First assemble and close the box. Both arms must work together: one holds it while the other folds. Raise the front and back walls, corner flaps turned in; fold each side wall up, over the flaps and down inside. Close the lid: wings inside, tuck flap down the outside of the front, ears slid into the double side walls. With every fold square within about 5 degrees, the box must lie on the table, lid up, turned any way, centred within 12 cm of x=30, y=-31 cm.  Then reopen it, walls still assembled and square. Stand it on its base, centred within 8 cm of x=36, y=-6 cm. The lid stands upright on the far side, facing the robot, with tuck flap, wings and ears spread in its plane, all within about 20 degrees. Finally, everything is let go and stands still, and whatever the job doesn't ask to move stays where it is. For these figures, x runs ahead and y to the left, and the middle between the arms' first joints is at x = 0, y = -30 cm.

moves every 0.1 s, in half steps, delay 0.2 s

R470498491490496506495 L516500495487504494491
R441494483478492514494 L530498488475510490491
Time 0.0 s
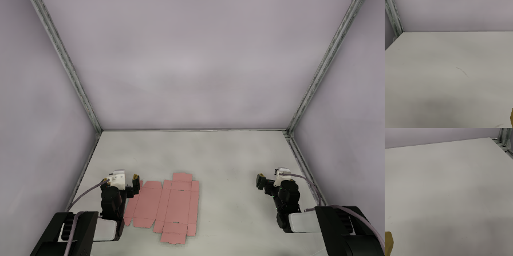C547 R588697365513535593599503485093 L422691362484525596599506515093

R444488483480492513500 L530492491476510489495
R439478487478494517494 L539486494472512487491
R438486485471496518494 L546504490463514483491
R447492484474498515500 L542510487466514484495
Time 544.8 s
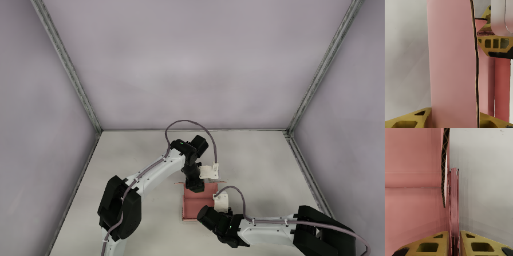C547 R524709334499568573600499502006 L507688345533594494502493400019

L503474486511498491500
L505474490509498492500
L504474495509496492500
L506472501509496492500
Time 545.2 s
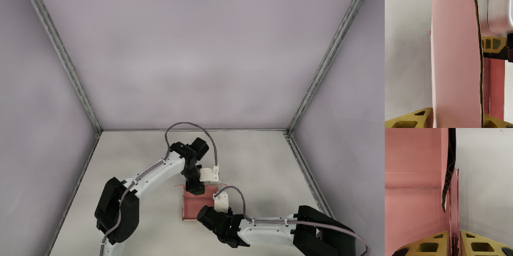C547 R524709334499568573600499502006 L507688343533594494502494400019

L504472502509496492500
L504472502511498491500
L502472503511498491500
L502472503511498491500
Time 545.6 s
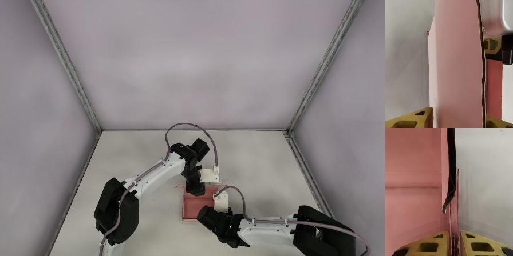C547 R524709334499568573600499502006 L508688343533594494502493400019

L504470502509498492500
L504470502509498492500
L502470503509498492500
L504470502509498492500
L503470501509498492500
L502470503509498492500
L502470503509498492500
L502470503509498492500
L503470501509498492500
L503470501509498492500
L501474502509498492500
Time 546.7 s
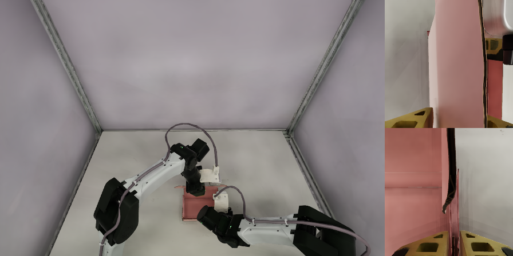C547 R524709334499568573600499502006 L508688343533594495502494400019

L501480502508498495500
L503484501507498496500
L504484502507498496500
L504484502506498494500
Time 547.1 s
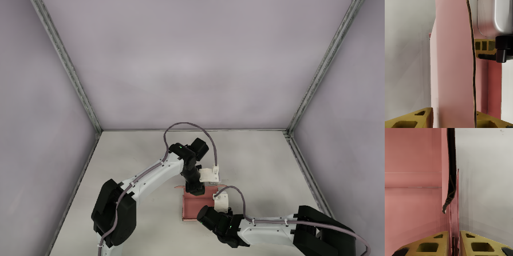C547 R524709334499568573600499502006 L508686343534594496502495400019

L502484503506498494500
L502484503506498494500
L502484503506498494500
L502484503506498494500
R500500500500500500514 L502484503506498494500
R502502499500500500510 L501486502504500495500
R502500499500500500507 L501488502
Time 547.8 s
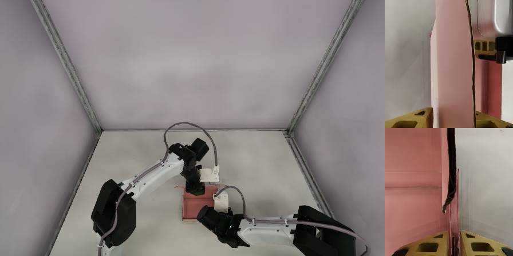C547 R524709334499568573600499502006 L508686343534594497502496400019

L501494502
R501494497
R501490494
R501480480
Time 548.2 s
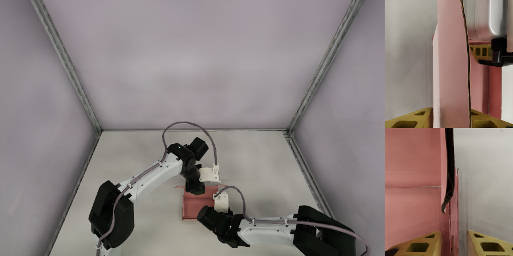C547 R524709334499568573600499502017 L508685343536593499503498400019

R503472467
R507476467500498493500
R512484474499496487500
R516490480500488474500
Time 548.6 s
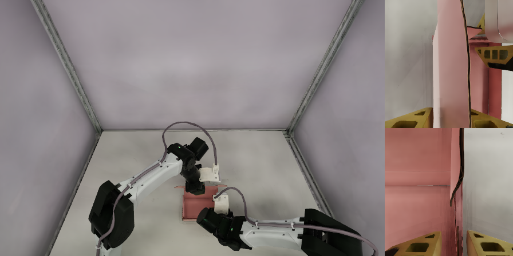C547 R523705331497567574600501503017 L508685343536593499503498400019

R516490480502480463500
R515486479504472457500
R515484479505468452500
R519482478505466449500 L502500492501500497500
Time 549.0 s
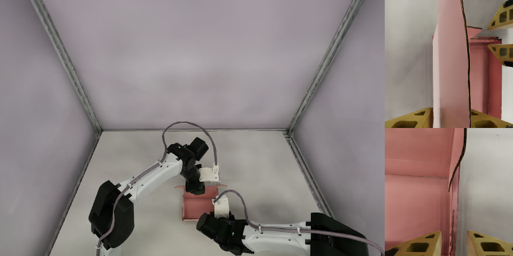C547 R524704327499567574599492509017 L508685343536593499503498400019

R525484477506466446500 L501502483501500494500
R529486474505466445500 L498506475501500490500
R534490471505466445500 L497508469500500488500
R538494471504466443500 L501510468500500486506
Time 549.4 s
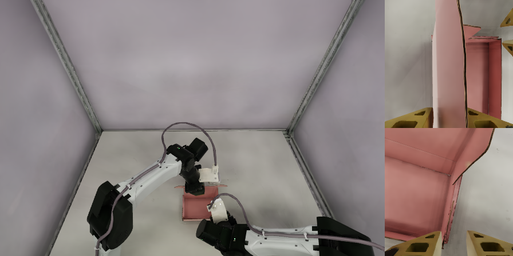C547 R525701324499564577593473524017 L507685342536593499503498400019

R540494470504466443500 L501512468499498484506
R541494471504466443500 L503516467499498484507
R540494470505466442500 L504516469501500483500
R541496471505466442500 L505516471501500483506
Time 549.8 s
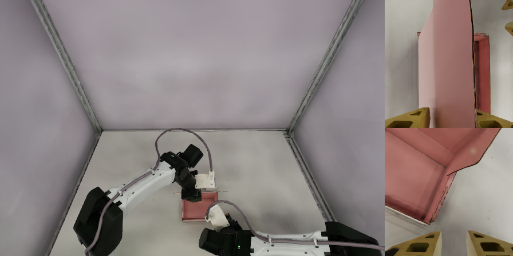C547 R528699319499562578581454537017 L505687336541591499503498400025

R541496471505466442500 L505516471501500483500
R540498474505466442500 L504518473500500481506
R539498475505466442500 L504520473500500481500
R532500484504476455500 L508514483500500486500
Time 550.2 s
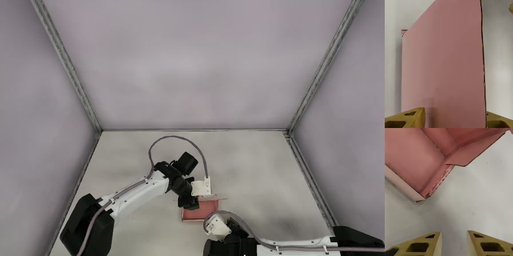C547 R531698315499560580562437548017 L503690331547588500503498400032

R531500485504476455500 L506512487500500486500
R529500486505478456500 L506512491500498486500
R526500485505478459500 L502512489500498488500
R525502487505478459500 L502512489500498488506
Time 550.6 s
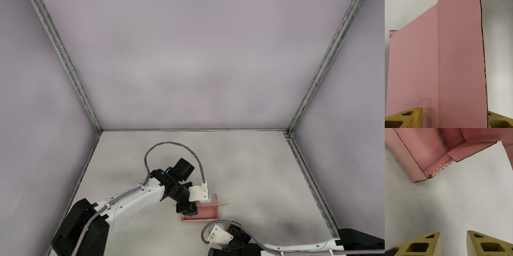C547 R534697312499558582543427553017 L503692328552585500502498400034

R525502487505478459500 L503510491501500490506
R525502487505478459500 L502512489499500491500
R523502488506474454500 L503512491499500491500
R524500489506472451500 L502514492499498491500
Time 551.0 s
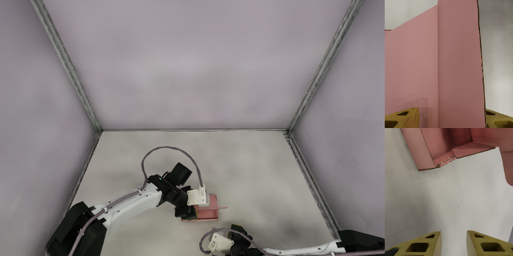C547 R535697309498556583526421555017 L503694326555583500502498400040

R522500493506478458500 L501510494499498491500
R519500497504486469500 L503504498498498494500
R517500501502492477500 L504500500
R517500501503496482500
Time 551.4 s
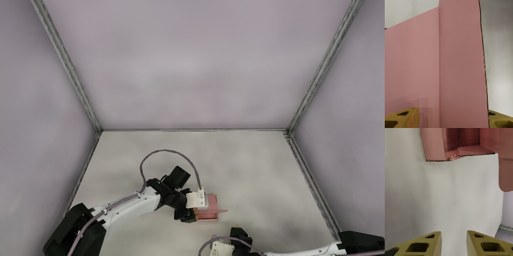C547 R536697307496555583508417555017 L503696324557582500501498400040

R516502499502496485500
R516502499502498485500
R516502499500498486500
R516502499500498486500
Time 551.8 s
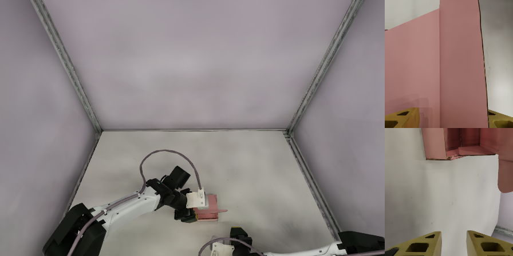C547 R537697307496555584505416555017 L503696325558582500502498400040

R514502500501498487500
R514502500501498487500
R514502500501498487500
R514502500501498487500
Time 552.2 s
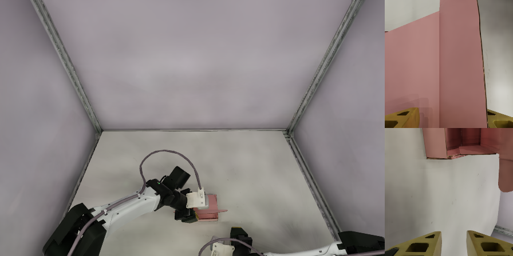C547 R537697307497555584505416555017 L503696324559581500502498400040

R514502500501498487500
R514502500501498487500
R513502501501498487500
R510502501501498490500
R507502500500500493500
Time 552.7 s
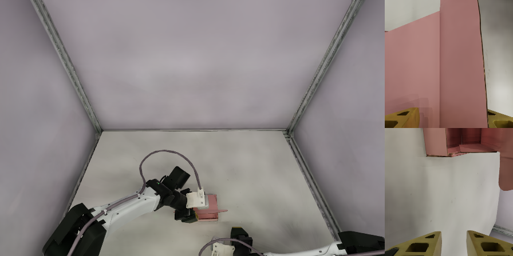C547 R538697307498554584502416554017 L503696324559581500502498400040

R504502500
hold
hold
hold
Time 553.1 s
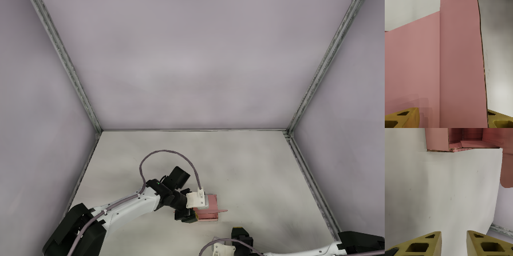C547 R538697307499554584500416554017 L503696324559581500502498400040

hold
L498506497501500497505
L497510495500500496505
L497516492501500494506
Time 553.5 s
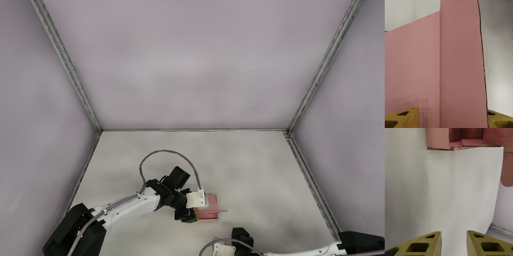C547 R539697307499554584499416554017 L503696324559581500502498400041

L501516494502502492500
R496498500 L504514495502502492500
R496498500 L505512497503500491500
R496496500 L505512497502500492500
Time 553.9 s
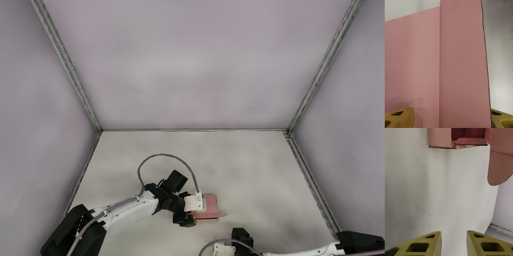C547 R539698307500554584498416554017 L502699322560580499502497400047

R496496500 L503514498503500493500
R496496500 L506512501
R496496500 L507512503
R496496500 L507512503
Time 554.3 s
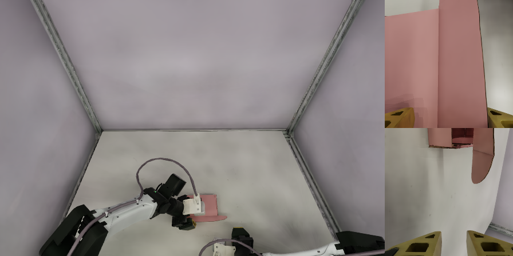C547 R539698307500554584498416554017 L501702321562578499502497400047

R496496500 L507514503
R496496500 L507516503
R496496500 L506518501
R496496500 L504520500
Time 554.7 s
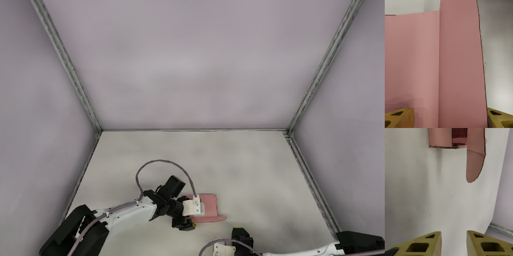C547 R539698307500554584498416554017 L501703321563577500502499400047

L501522497495500503500
L501520497495500503500
L501520497495500503500
L501520497495500503500
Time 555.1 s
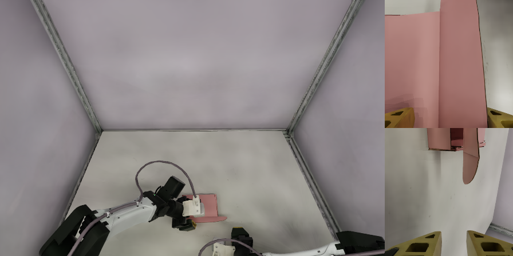C547 R539698307500554584499416554017 L501704321564577501502500400047

L501520497495500503500
L501520497495500503500
L501520497495500503500
L501516497
L501510497
L502504499
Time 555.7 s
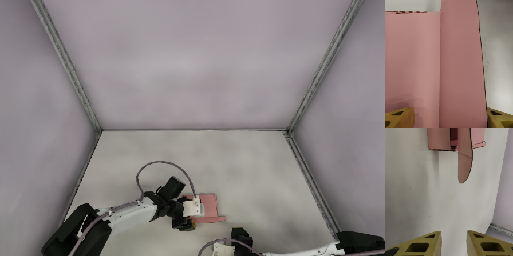C547 R538697307500554584499416554017 L501705321563577500502498400047

hold
hold
hold
hold
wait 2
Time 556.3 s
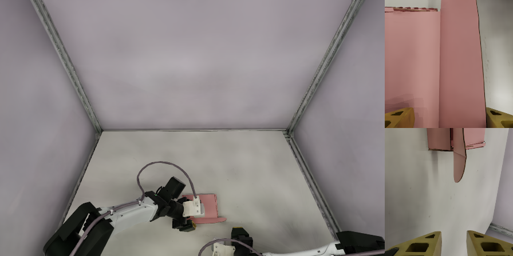C547 R538697307500554584499416554017 L501706321563578500503498400047

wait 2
R495498503496500500500 L500500500
R487496506488498500500 L500502500
R479494509485498498500 L500504500
R478498510479496497500 L500504500
R475504509476496496500 L500506500
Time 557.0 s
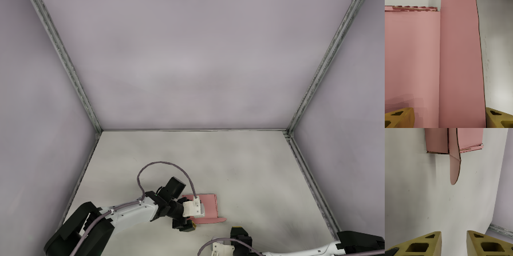C547 R537696308499555584499416555017 L501707321563578500503497400047

R475510509473494496500 L499506498
R473514510472494497500 L499506498
R472520511472492497500 L498506497
R472528511473492496500 L496506498
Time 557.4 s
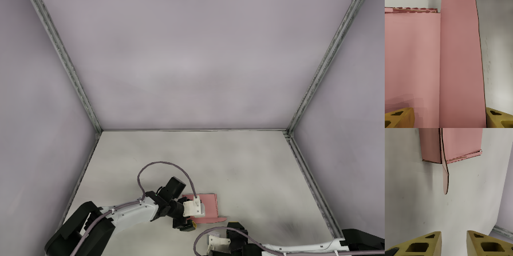C547 R535694311501561580499420561017 L502707321563577500503498400047

R472532511475492497500 L496506498
R472534511478492500500 L496506498
R472530511485492503500 L496506498
R473532513488492503500 L496506498
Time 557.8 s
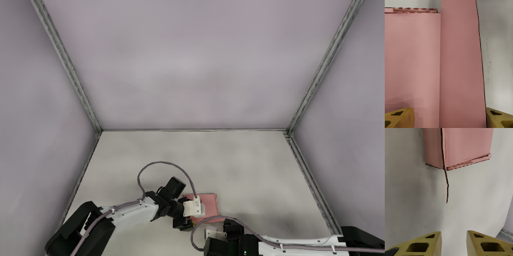C547 R533696314504568574497426568017 L502707321563577500503498400047

R476534515491492504500 L496506498
R480530513492494505500 L498506497
R483530511492494505500 L498506497
R487534509492492503500 L496506498
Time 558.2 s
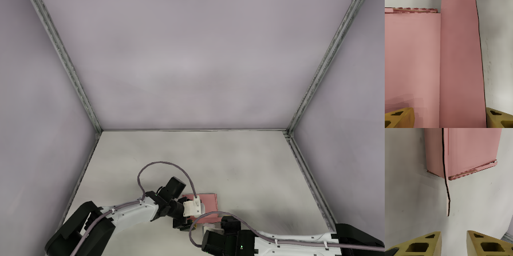C547 R532698316504569572496428569017 L502707321563577500503498400047

R491538508491494501500 L496506498
R494540506491494501500 L495506496
R499542506490494499500 L497506495
R499540503490494499500 L495506496
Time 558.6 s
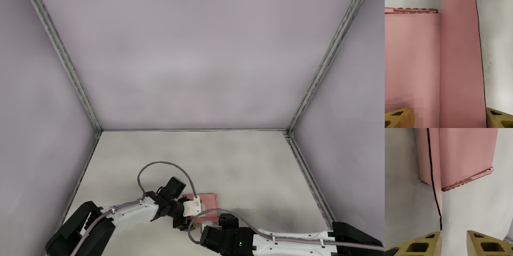C547 R530699319502569572497428569017 L502707322564577500503498400047

R498540504490494499500 L495506496
R497536499491494501500 L495506496
R498534497491494501500 L495506496
R498530494493494500500 L495506496
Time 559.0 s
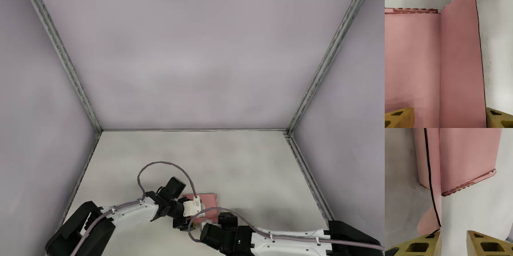C547 R530701320502569572497428569017 L502707322564577500503498400047

R500530493492494498500 L495506496
R501530494492494498500 L495506496
R501530494492494498500 L495506496
R501528494492494498500 L495506496
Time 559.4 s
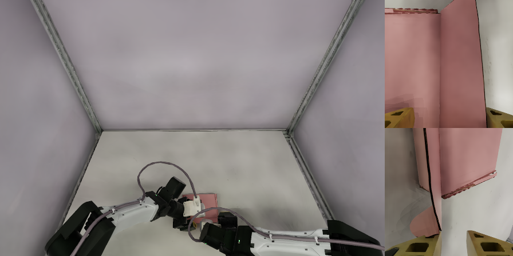C547 R530701320501569572497428569017 L502707322564577500503498400047

R503530493490494499500 L495506496
R503530493490494499500 L495506496
R503530493490496499500 L495506496
R500528493491496501500 L495506496
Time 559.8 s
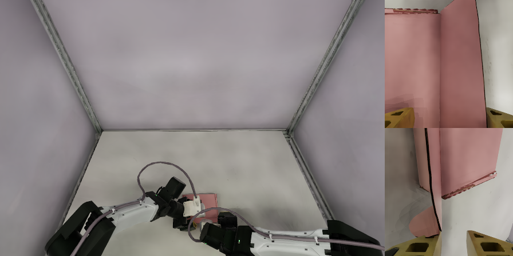C547 R530701320501569572497428569017 L502707322564577500502498400047

R500528493493496500500 L495504496
R500528493493496500500 L495504496
R500528493491496501500 L495506496
R500528493491496501500 L495506496
R500528493491496501500 L495506496
R500528493493496500500 L495506496
R500528493493496500500 L495506496
R501524494493496500500 L495504496
R500520496494496502500 L496504498
R500518496494496502500 L494506499
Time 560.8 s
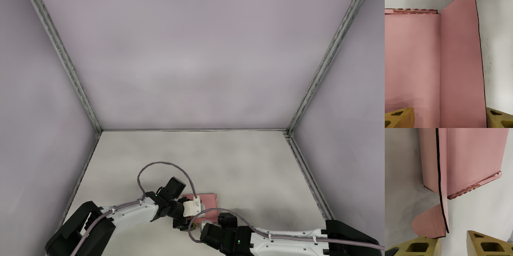C547 R530702320501570572496429570017 L502707322564577500502498400047

R500518496493496500500 L493506497
R501516497494496499500 L495504496
R501516497494496499500 L495504496
R501516497496496500500 L495506496
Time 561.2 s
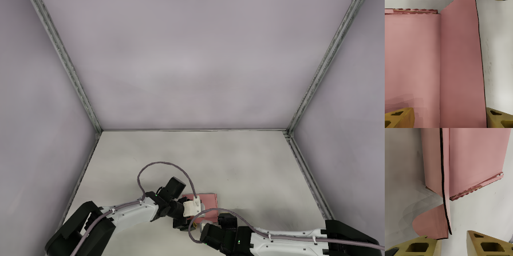C547 R530703320501570571496429570017 L502707322564577500502498400047

R503512493497496499500 L495504496
R506510491500494500500 L495506496
R507502481502500506500 L495506496
R507494474500506512500 L495504496
R502482470501518523505 L495506496
R507480467501526531505 L495506496
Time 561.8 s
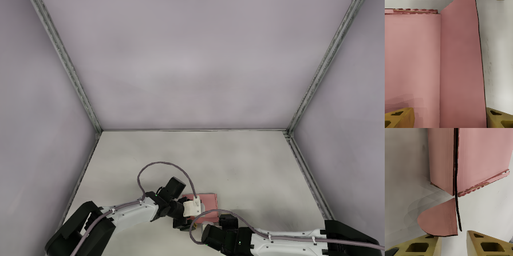C547 R531704319501571571496429571017 L502707322564577500502498400047

R507482470501534535505 L493506497
R503480472502538539500 L495506496
R499482477502542544500 L495504496
R495480482503542546500 L495504496
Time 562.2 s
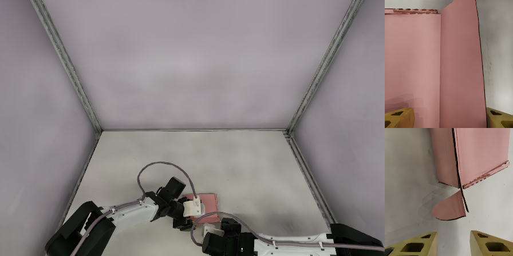C547 R531703315499571570510430571022 L502707322564577500502498400047

R491480487504544547500 L493506497
R491482489504542547500 L495504496
R490486492503542546500 L495504496
R488490493503542546500 L495506496
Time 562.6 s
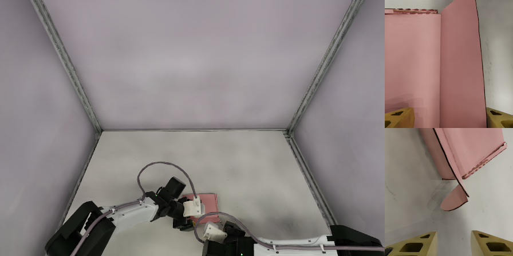C547 R531702311500571570539435566023 L502707322564577500502498400047

R487490494502542544500 L495504496
R485494495504542543500 L495506496
R486498497503542541500 L495506496
R489500498503540541500 L494506499
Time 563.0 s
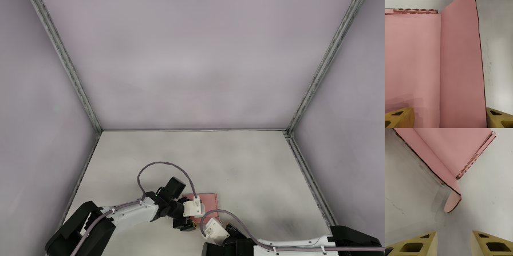C547 R529701310499571570564447555023 L502707322564577500502498400047

R488500500503540541500 L494506499
R487500501503540541500 L496504498
R485502503503538541500 L495504496
R483502504503538541500 L495504496
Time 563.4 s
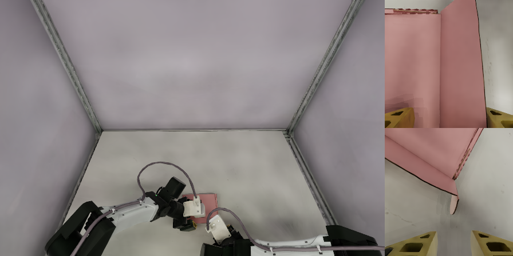C547 R528702309499571570583461540023 L502707322564577500502498400047

R482502505503536538500 L495506496
R481502507503534538500 L495506496
R481500507503526531500 L495506496
R482498509505520526500 L495506496
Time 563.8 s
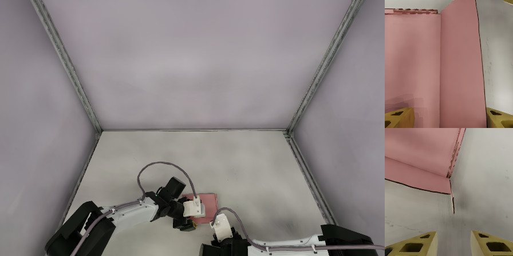C547 R528703309501571570594475524023 L502707322564577500502498400047

R485498507504512517500 L495506496
R487498506504508509500 L495504496
R489498505504504507500 L494504499
R489496505503502505500 L493506497
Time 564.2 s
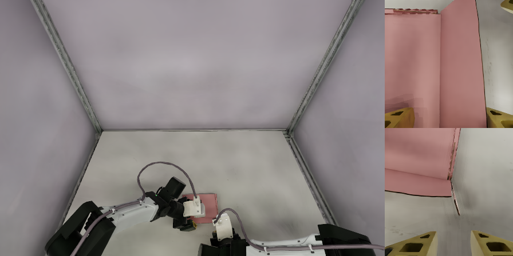C547 R527704310500571570597484516023 L502707322564577500502498400047

R490496506503502505500 L495504496
R490496506 L495504496
R491496504 L495506496
R491496504 L495504496
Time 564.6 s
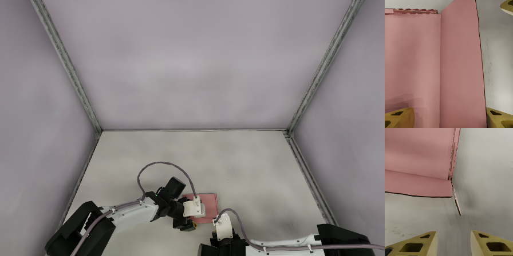C547 R526704310500571570598485515023 L502707322564577500502498400047

R491496504 L495506496
R492496505 L495504496
R492496505 L495506496
R492496505 L495506496
R491496504 L495506496
R491496504 L493506497
R493496504 L494504499
R493496504 L495504496
R493496504 L495506496
R493496504 L495506496
R493496504 L495504496
R493496504 L495506496
R493496504 L495506496
R495496503 L495504496
R497498502 L495506496
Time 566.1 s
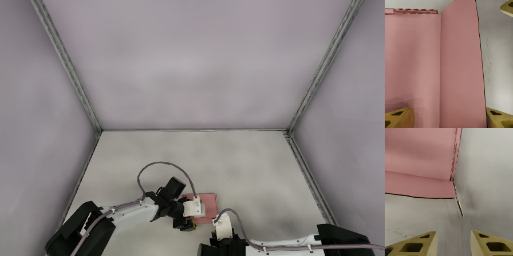C547 R526704310499571571598487515023 L502707322564577500502498400047

L495504496
L495506496
R500506507506500498500 L496504498
R501512516511500498500 L493506497
R501518521509498496500 L494506499
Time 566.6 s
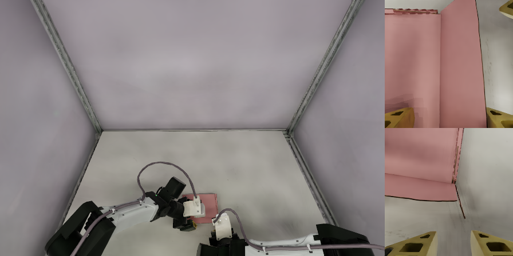C547 R525704310499570571598487514023 L502707322564577500502498400047

R508522523506496494500 L495506496
R515522519503496491500 L495506496
R517524515501496490500 L495506496
R516524514501496490500 L493506497
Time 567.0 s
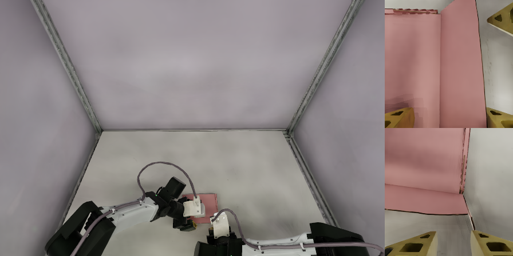C547 R523704313497567574598489513023 L502707322564577500502498400047

R519524511501496490500 L495506496
R518526510500498493500 L495506496
R517526508498502497500 L495506496
R516524506498506501495 L495506496
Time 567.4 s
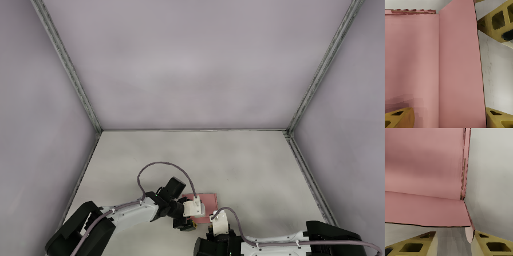C547 R523706315498566575598488514023 L502707322564577500502498400047

R515522505498508504495 L495506496
R514520500497510507494 L495506496
R514518500498514511494 L493506497
R513516499497516514494 L493504497
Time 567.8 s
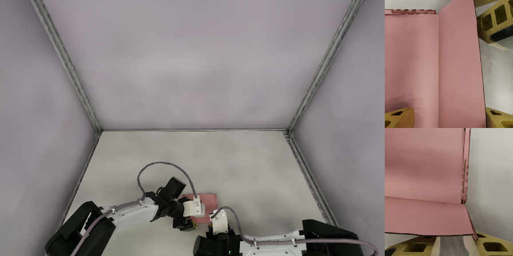C547 R523707317498566575599490511019 L502707322564577500502498400047

R509516496495516515494 L493506497
R509516496495510510500 L495504496
R509516496494506506500 L495504496
R507516496495502503500 L495506496
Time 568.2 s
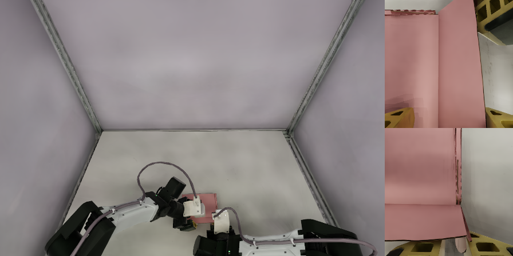C547 R523707317499565576600497504011 L502707322564577500502498400047

R507516496 L495504496
R508516497 L495504496
R509516496 L495504496
R508516495 L495506496
